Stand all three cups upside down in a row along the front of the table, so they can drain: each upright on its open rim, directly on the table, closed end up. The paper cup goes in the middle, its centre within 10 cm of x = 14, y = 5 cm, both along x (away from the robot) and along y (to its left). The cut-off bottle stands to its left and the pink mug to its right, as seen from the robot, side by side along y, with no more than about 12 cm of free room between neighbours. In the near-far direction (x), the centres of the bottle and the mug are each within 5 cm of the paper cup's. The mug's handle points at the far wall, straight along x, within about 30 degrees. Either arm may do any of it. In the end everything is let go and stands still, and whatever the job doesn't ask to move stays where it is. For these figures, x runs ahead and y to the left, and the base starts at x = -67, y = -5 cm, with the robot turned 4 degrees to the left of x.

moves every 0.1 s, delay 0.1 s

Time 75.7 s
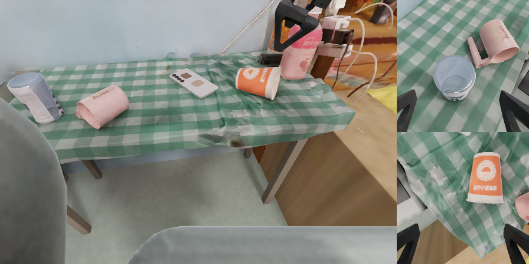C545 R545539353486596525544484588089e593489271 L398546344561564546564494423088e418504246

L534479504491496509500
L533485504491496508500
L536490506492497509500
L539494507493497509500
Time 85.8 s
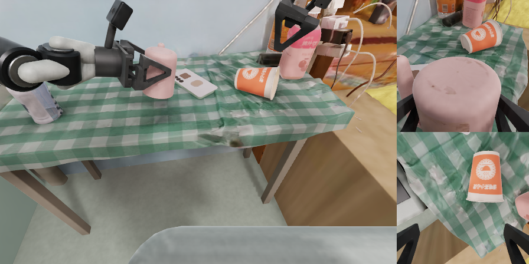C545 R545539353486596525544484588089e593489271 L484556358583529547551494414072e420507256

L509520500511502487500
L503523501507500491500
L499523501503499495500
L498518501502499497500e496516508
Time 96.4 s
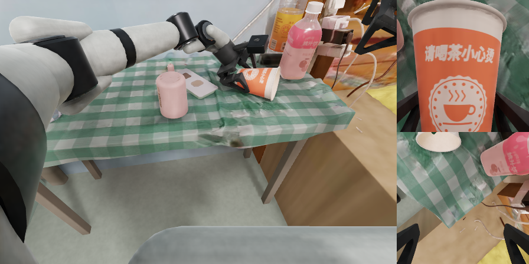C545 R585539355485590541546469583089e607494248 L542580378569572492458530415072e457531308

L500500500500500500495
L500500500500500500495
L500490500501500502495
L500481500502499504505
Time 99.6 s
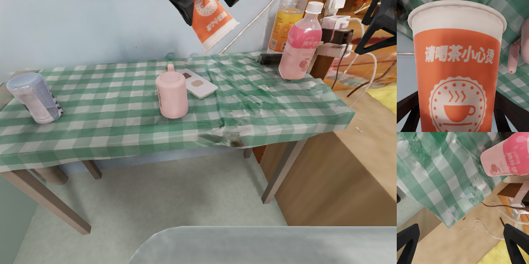C545 R585539355485590541546469583089e607494248 L503533370512588546426539445072e441491275

L473493495506501506500
L475495494506502506500
L472498492506504507500e485503480
L464498490507503508500e483504475
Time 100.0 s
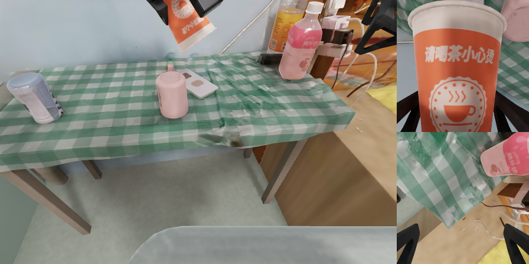C545 R585539355485590541546469583089e607494248 L491532367504584553421535450072e436491267

L472496495505501505500
L474501494504502506500
L471502492506504509500
L463503490507503510500
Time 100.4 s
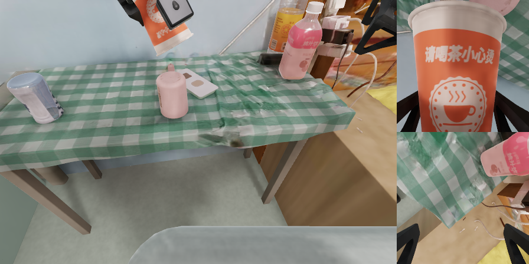C545 R585539355485590541546469583089e607494248 L480532365498580560416531455072e431492259

L473498494505501506500
L476501493505502506500
L473505492507503509500
L465509489507503511500
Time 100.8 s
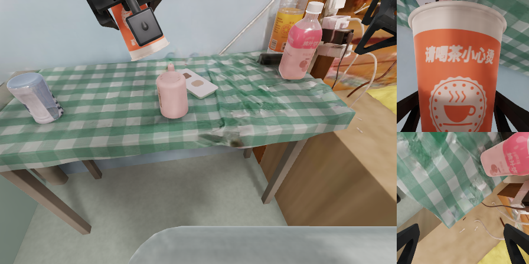C545 R585539355485590541546469583089e607494248 L468534363491574566412525460072e428493251

L464510491507502511500
L468512491507502512500
L474513493506502511500
L477517494507502511500
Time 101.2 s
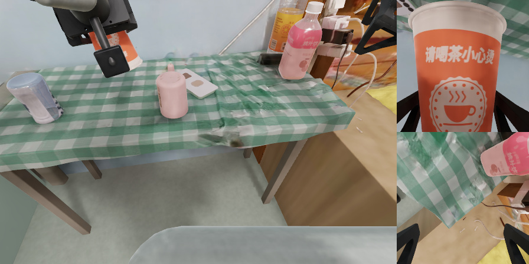C545 R585539355485590541546469583089e607494248 L454540359482566573407513465072e426496242

L478520495509502511500
L482522494506502510500
L487523497504501506500
L491528499503500503500
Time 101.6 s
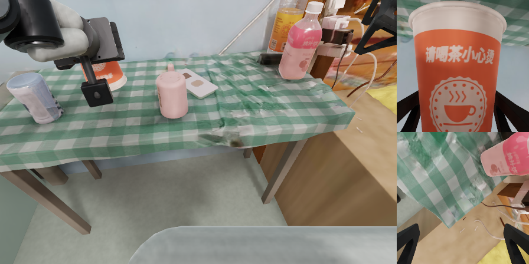C545 R585539355485590541546469583089e607494248 L446548357474555580405502468072e424499237

L493533498
L495524497
L498516500
L499515501
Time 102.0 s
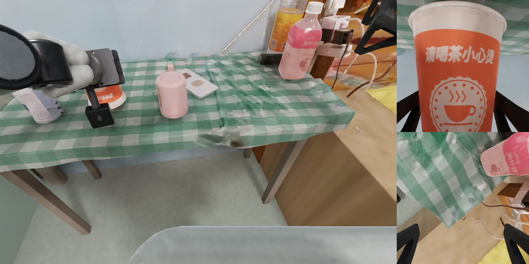C545 R585539355485590541546469583089e607494248 L443560356473554580405501468072e423500239

L500515501
L500517499
L501511501
L500505502
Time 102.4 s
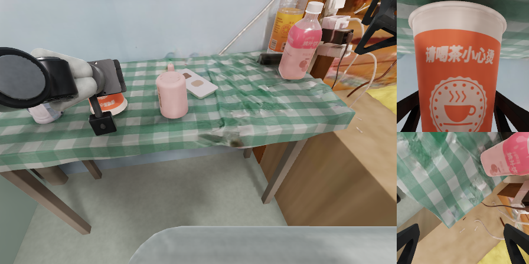C545 R585539355485590541546469583089e607494248 L443565356473553580405501468072e423501241

L500505501
L500505501
L500508501
L500508501
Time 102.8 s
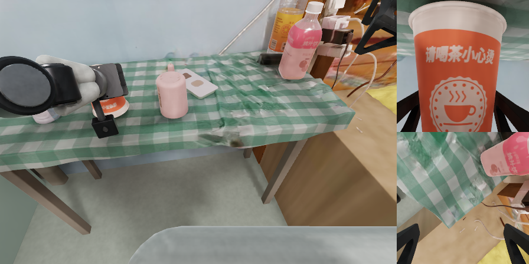C545 R585539355485590541546469583089e607494248 L443567356473553581405501468072e423502242

L500507501
L499504501
L498501501
L498499501
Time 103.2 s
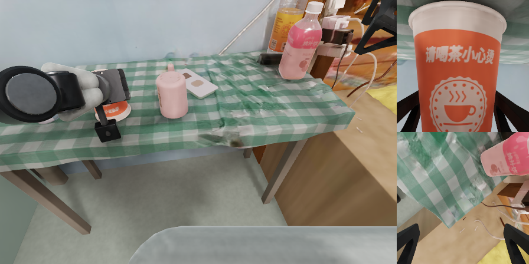C545 R585539355485590541546469583089e607494248 L444570356474553580405501468072e423502243

L498499501
L498499502
L498499502
L498499501
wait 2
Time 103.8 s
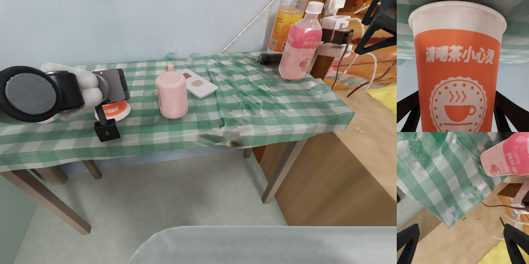C545 R585539355485590541546469583089e607494248 L444569356474553581405501468072e423502243

L499500500500500501518
L500500500500500501518
L500500500500500501512
hold
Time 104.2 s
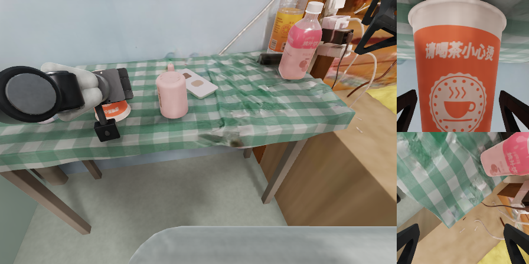C545 R585539355485590541546469583089e607494248 L444569356474553581405501469087e423502243

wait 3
L501493494
L503486489
L506476482
L509471477
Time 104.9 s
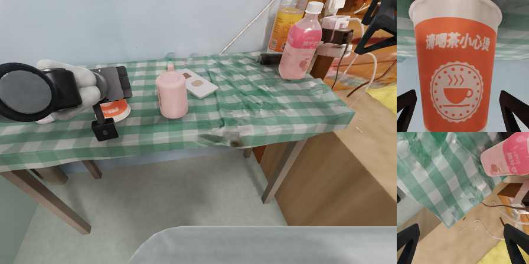C545 R585539355485590541546469583089e607494248 L444566354473552581405499469088e423502239

L509466474
L508463474
L506457480
L505455485
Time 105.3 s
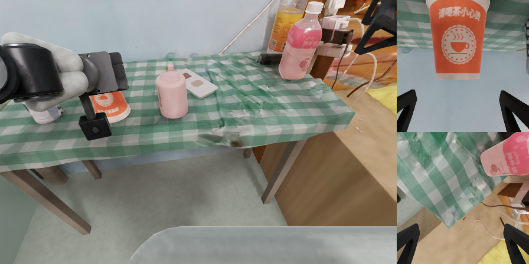C545 R585539355485590541546469583089e607494248 L447553344473553580405499469088e424503226

L504474491
L503492496
L502504497
L502503498
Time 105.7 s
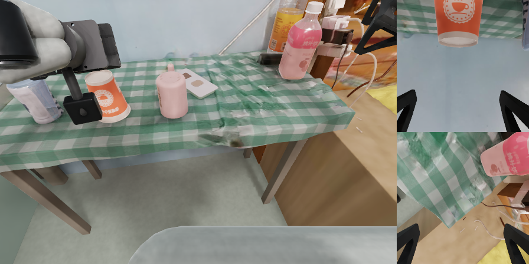C545 R585539355485590541546469583089e607494248 L448542342472551582405500468088e425503220

L502503498
L502503498
L502502498
L501501498
hold
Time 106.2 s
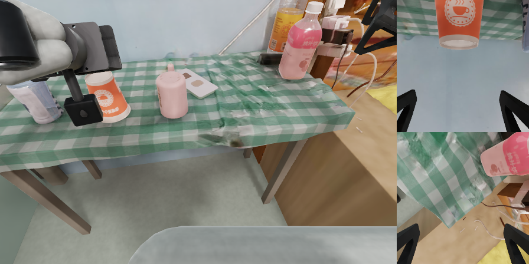C545 R585539355485590541546469583089e607494248 L448543342473551581405500469088e425503220

hold
hold
hold
hold
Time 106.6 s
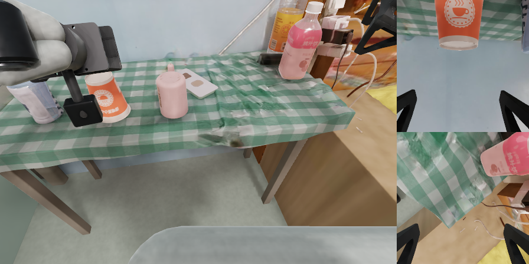C545 R585539355485590541546469583089e607494248 L448543342473552581405500469088e425504220

hold
hold
hold
hold
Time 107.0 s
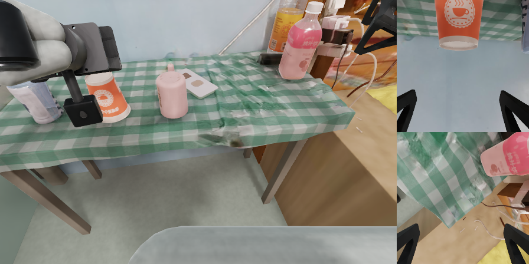C545 R585539355485590541546469583089e607494248 L448543341473552581405500469088e425504220

hold
hold
hold
hold
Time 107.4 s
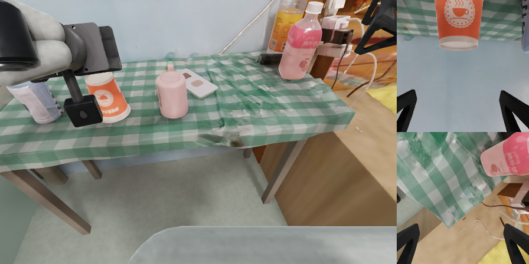C545 R585539355485590541546469583089e607494248 L448543341473552581405500469088e425504220

done
